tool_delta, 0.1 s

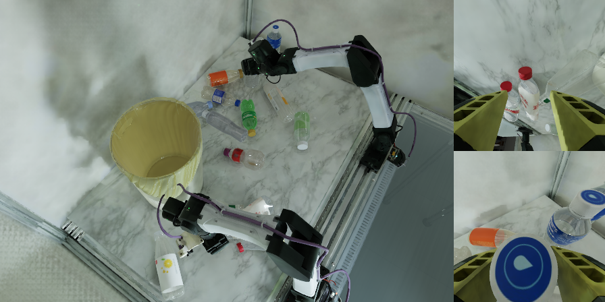R 97 900 945, -31 58 75, 93 0 38, 60. L -49 933 260, 14 99 9, -53 0 85, 61. Camera 1029, -1 86 51, 100 1 0

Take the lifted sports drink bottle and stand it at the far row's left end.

R502498501501501501493 L500500500500500500499
